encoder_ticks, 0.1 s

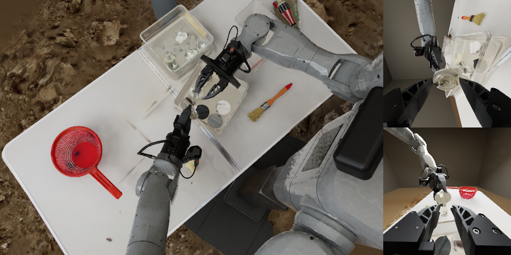R joints -89 -68 87 -81 16 -8 82, 359 -76 160, 12 98 -14, 99 -13 -3, 27. L joints 23 -39 30 -95 34 -15 30, 358 -3 154, 24 -94 -26, -15 23 -96, 54. Camera 204 206 1060, 13 -19 -97, -82 -57 0
1036,1275,3041,1126,2232,1954,2976,27,2307,1610,2394,969,2439,1879,2387,54

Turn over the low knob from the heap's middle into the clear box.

1123,1313,2949,1232,2312,1878,3025,27,2356,1566,2386,1064,2454,1824,2524,40
